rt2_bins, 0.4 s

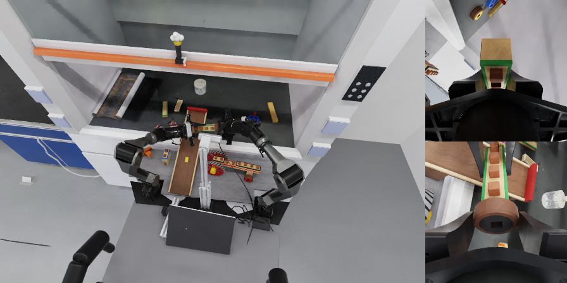R 262 -16 204, 44 58 -68, 74 19 64, 51. L 272 69 166, 45 -88 -14, 67 23 71, 31. Camera -461 -101 1108, 57 10 -82, 17 -98 1

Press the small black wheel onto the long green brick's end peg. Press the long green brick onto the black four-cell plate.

0 127 128 132 132 146 118 149 127 127 130 127 128 127 208
